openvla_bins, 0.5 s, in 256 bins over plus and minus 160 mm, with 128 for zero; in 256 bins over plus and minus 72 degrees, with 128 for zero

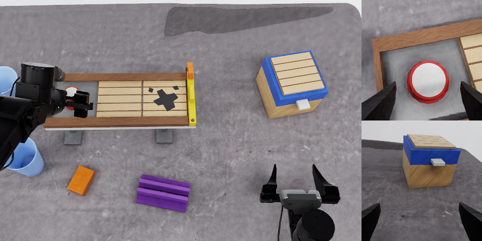R 272 118 861, 6 -79 61, 100 1 -8, 88. L -278 -57 887, 8 -20 98, 98 17 -4, 68. Camera 928, 4 -43 -90

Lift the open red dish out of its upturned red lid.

128 128 128 128 128 128 255 129 126 139 128 128 128 196
